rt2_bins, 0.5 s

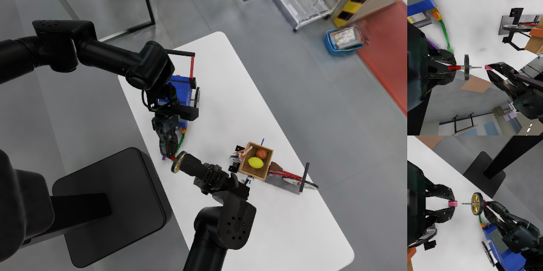R 453 -120 150, -21 30 -93, 81 58 1, 21. L 380 -8 134, -26 -68 -68, -68 -37 63, 16. Camera 449 -166 899, 10 22 -97, 91 -42 0

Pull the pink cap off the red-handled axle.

0 130 126 128 128 128 128 255 128 128 128 128 128 128 255
